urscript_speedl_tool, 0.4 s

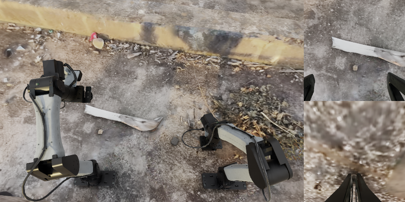R 271 928 322, 0 100 -1, 100 0 -2, 8. L -333 621 455, 2 87 49, 100 -1 -4, 98. Camera 941, -2 83 56, 100 3 0

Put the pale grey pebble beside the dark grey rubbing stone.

speedl(in_tool([0.000, -0.001, -0.003, 0.01, 0.00, -0.01]), a=5) # right
rq_move(255) # right
speedl(in_tool([0.000, 0.000, 0.000, 0.00, 0.00, 0.00]), a=5) # left
rq_move(11) # left
